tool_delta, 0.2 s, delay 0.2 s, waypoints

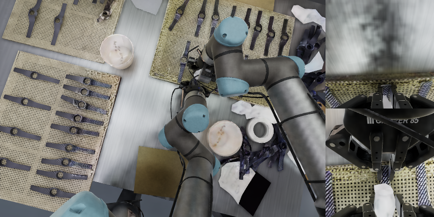R 190 664 227, 0 100 0, -95 0 32, 37. L 175 681 182, 20 80 57, -95 1 32, 16. Camera 708, 4 99 10, 100 -4 0

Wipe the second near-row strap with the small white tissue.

R481500508500500500463 L500500500500500500484
